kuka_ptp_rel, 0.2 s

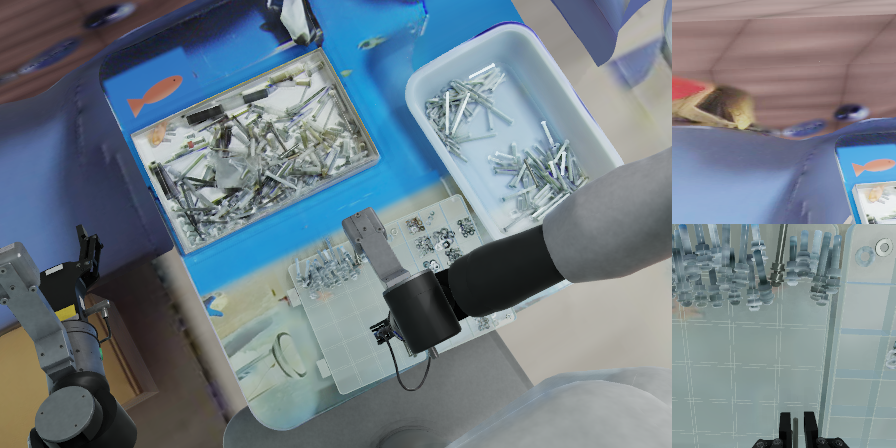R joints 28 25 -98 -76 119 3 -52, 189 -83 20, 0 1 -100, -14 -99 -1, 9. L joints 9 15 9 -85 -13 17 -2, 479 230 195, 82 -12 -56, -15 -99 0, 70. Camera 164 38 1228, 15 -10 -98, -54 -84 0

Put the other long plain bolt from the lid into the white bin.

R: PTP_REL {A1 -0.32, A2 -0.90, A3 -0.14, A4 1.86, A5 -0.13, A6 0.22, A7 0.95}
R: GRIP(7.6)
